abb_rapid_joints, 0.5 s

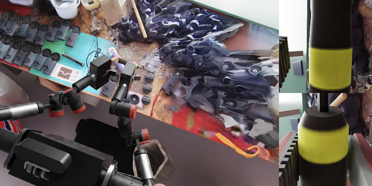R joints 147 -120 -105 -97 -26 102 101, 511 -89 345, 85 5 -53, -53 1 -85, 25. L joints -126 -117 153 -105 23 101 41, 501 -4 353, 81 -31 -49, -51 0 -86, 47. Camera 155 -252 1304, 24 9 -97, 34 -94 0
T_ROB_R: MoveAbsJ [147.0,-119.5,-104.8,-97.2,-26.4,102.0,100.8], vmax, fine, tool0;
T_ROB_R: g_MoveTo 25.0;
T_ROB_L: MoveAbsJ [-126.2,-117.2,153.2,-105.3,23.2,101.1,41.2], vmax, fine, tool0;
T_ROB_L: g_MoveTo 47.1;

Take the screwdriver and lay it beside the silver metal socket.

T_ROB_R: MoveAbsJ [147.0,-119.0,-104.8,-97.4,-25.8,102.2,100.9], vmax, fine, tool0;
T_ROB_R: g_MoveTo 0.0;
T_ROB_L: MoveAbsJ [-125.1,-117.6,151.6,-103.3,23.9,98.1,42.1], vmax, fine, tool0;
T_ROB_L: g_MoveTo 2.0;
